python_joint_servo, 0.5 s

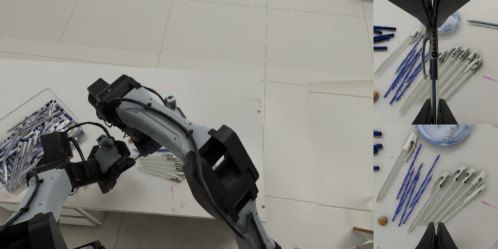R joints 46 120 105 -81 14 107, 293 57 119, 11 -23 -97, -86 -50 2, 4. L joints 18 76 30 -27 55 68, 252 126 88, 41 -73 -55, -87 -50 2, 7. Camera -35 -16 839, 46 -1 -89, -2 -100 0
right.servo_j([0.809, 2.090, 1.835, -1.407, 0.247, 1.861])
right.gripper.move(0.004)
left.servo_j([0.306, 1.334, 0.525, -0.463, 0.956, 1.188])
left.gripper.move(0.007)

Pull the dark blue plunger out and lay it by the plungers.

right.servo_j([0.737, 2.054, 1.861, -1.480, 0.361, 1.830])
right.gripper.move(0.000)
left.servo_j([0.349, 1.341, 0.518, -0.546, 0.870, 1.216])
left.gripper.move(0.000)
